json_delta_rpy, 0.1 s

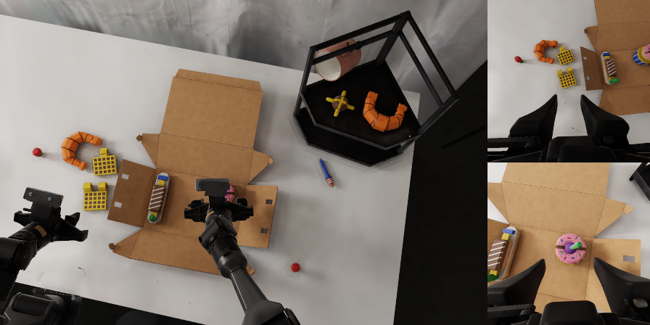R 342 -56 80, 47 12 -87, 25 -97 0, 86. L 223 281 162, 50 -3 -86, -7 -100 0, 43. Camera 122 -165 1272, 27 6 -96, 21 -98 0

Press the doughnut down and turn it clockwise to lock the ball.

{"right": {"position": {"x": -0.3, "y": 0.0, "z": -0.3}, "rotation": {"roll": -0.1, "pitch": 0.1, "yaw": 0.1}}}
